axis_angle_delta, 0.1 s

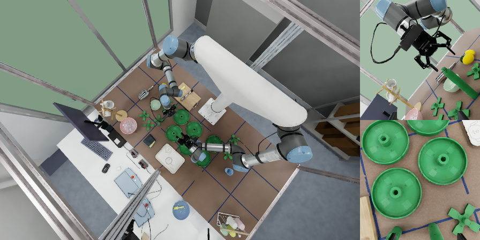R 400 -330 269, 3 11 -99, 95 -30 -1, 88. L 515 -101 330, -3 -99 -15, -64 13 -76, 88. Camera 554 -51 1503, -13 -12 -98, -67 74 0

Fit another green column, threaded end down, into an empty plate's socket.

right position: 1.3 -8.5 1.0; rotation: -0.88 0.24 -0.41 6.9; gripper: 8.7
left position: 0.0 -0.3 0.2; rotation: -0.73 0.68 -0.04 0.3
